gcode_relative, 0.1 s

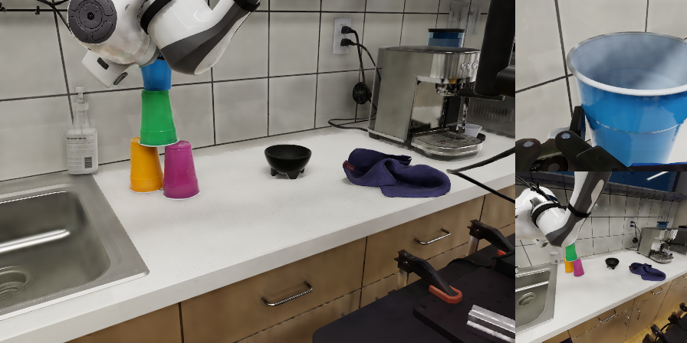R 746 271 310, 82 -52 -22, -54 -84 -1, 81. Camera -131 572 385, 79 -50 -35, -54 -84 0

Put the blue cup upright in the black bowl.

G91 G1 X-0.1 Y0.0 Z13.0 A0.0 B0.0 C0.0 S80.9
